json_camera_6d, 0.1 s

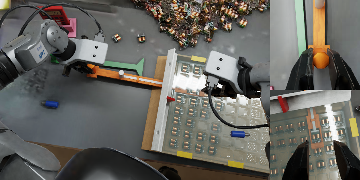R 168 -17 657, -52 4 86, 33 -91 24, 34. L -106 -55 705, 43 30 85, -19 95 -24, 18. Camera 724, 0 -23 -97
{"right": {"position": [0.168, -0.017, 0.657], "rotation": [-0.790, -0.408, -0.458, 0.333, -0.912, 0.239], "gripper": 0.034}, "left": {"position": [-0.106, -0.055, 0.705], "rotation": [0.885, 0.057, -0.462, -0.188, 0.952, -0.241], "gripper": 0.018}}

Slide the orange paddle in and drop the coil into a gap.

{"right": {"position": [0.154, -0.025, 0.643], "rotation": [-0.774, -0.400, -0.490, 0.325, -0.916, 0.235], "gripper": 0.003}, "left": {"position": [-0.103, -0.057, 0.703], "rotation": [0.880, 0.066, -0.470, -0.196, 0.953, -0.233], "gripper": 0.000}}
